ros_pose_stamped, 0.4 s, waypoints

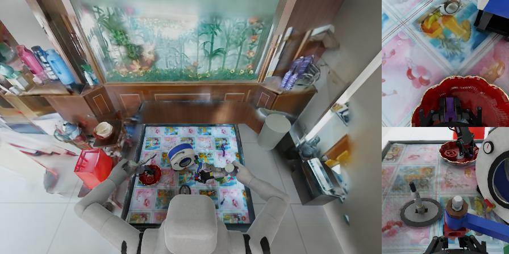R 421 -26 79, -2 87 -49, 100 2 0, 16. L 504 307 18, 38 -34 -86, -66 -75 0, 17. Camera -72 14 1237, 64 0 -77, 2 -100 1
right_pose: {position: {x: 0.4206, y: -0.0257, z: 0.0788}, orientation: {x: -0.606, y: -0.616, z: -0.352, w: 0.360}}
right_gripper: {position: 0.0158}
left_pose: {position: {x: 0.5037, y: 0.3071, z: 0.0176}, orientation: {x: 0.902, y: -0.341, z: 0.246, w: 0.094}}
left_gripper: {position: 0.0166}

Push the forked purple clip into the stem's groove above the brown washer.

right_pose: {position: {x: 0.4206, y: -0.0257, z: 0.0788}, orientation: {x: -0.605, y: -0.616, z: -0.352, w: 0.360}}
right_gripper: {position: 0.0000}
left_pose: {position: {x: 0.5028, y: 0.3074, z: 0.0164}, orientation: {x: 0.903, y: -0.342, z: 0.242, w: 0.092}}
left_gripper: {position: 0.0000}
